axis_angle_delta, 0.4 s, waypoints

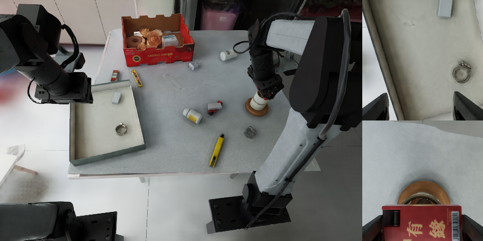R 356 -379 104, 6 -50 -86, -99 -11 0, 69. L 304 210 159, 32 -2 -95, -7 -100 0, 59. Camera -60 -1 556, 56 -12 -82, -13 -99 6

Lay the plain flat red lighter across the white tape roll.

right position: 0.0 -0.2 -0.6; rotation: 0.48 -0.69 0.54 0.2; gripper: 9.8
left position: 0.0 0.0 0.0; rotation: -0.12 0.66 -0.74 0.1
